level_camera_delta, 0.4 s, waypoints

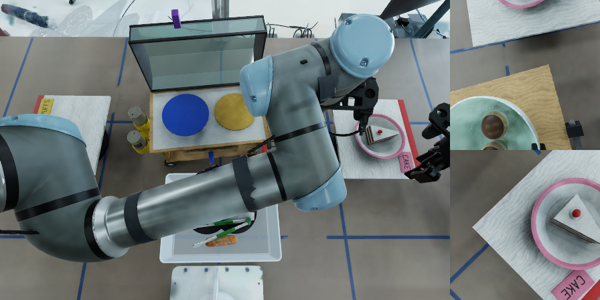R 486 599 179, 0 100 0, 72 0 70, 56. L 185 546 302, 3 98 22, -16 22 -96, 4. Camera 811, 0 94 35, 100 0 0

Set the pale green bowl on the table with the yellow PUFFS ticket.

R500500500500500500501 L500493501500500499496
